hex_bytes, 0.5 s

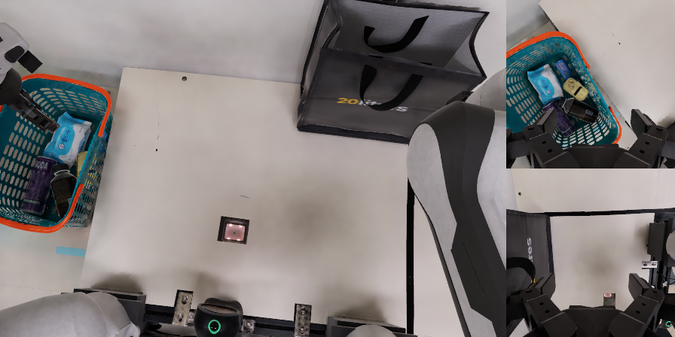R 281 628 179, 0 100 0, -14 -1 -99, 85. L -422 815 327, 15 99 -7, 72 -15 -67, 85. Camera 1221, 0 97 26, 100 0 0

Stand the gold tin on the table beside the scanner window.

8008008008008008000024DC444CAC7228B715D003
